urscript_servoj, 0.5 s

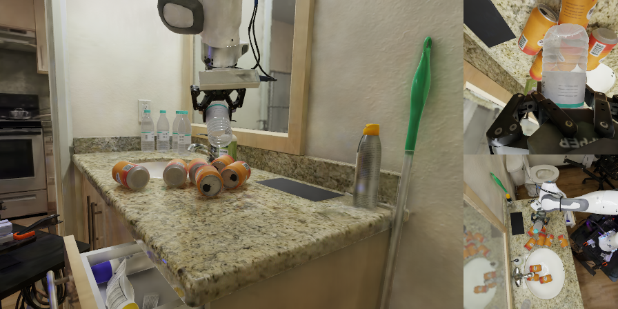R joints -41 21 -22 -102 47 113 -121, 422 -498 194, 50 26 -83, -55 83 -8, 62. Camera -294 -838 211, 92 38 -15, 38 -92 3
servoj([-0.7234, 0.3649, -0.3893, -1.7772, 0.8171, 1.9676, -2.1167])
rq_move(67)

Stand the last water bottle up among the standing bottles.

servoj([-0.5222, 0.3804, -0.2476, -1.8066, 1.2823, 2.1593, -2.2387])
rq_move(188)
